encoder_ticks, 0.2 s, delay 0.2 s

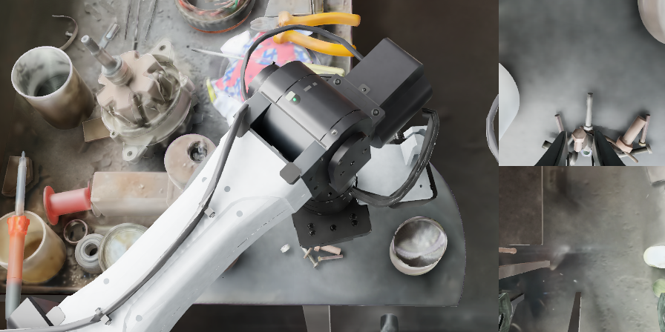R joints -13 77 97 -83 -6 -10, 277 -276 306, 47 0 -88, -2 -100 -1, 98. L joints -44 105 114 -93 -5 33, 255 0 237, 14 -1 -99, -97 -21 -13, 18. Camera 3 -8 905, 41 12 -91, 3 -99 -11
1902,2928,3157,1102,1977,1931,98,1542,3238,3345,985,1988,2426,18

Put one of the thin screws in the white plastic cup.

1902,2928,3157,1102,1977,1931,98,1532,3252,3355,973,1998,2444,17
